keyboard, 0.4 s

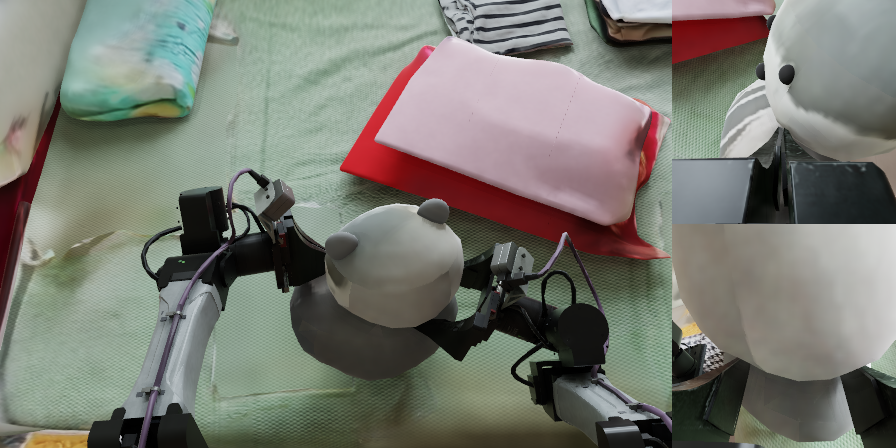R 47 752 280, -92 -12 38, 35 20 92, 87. L -88 723 333, 96 17 20, 26 -43 -86, 0. Camera 960, -10 87 47, 99 12 0

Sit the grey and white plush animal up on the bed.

L> w1
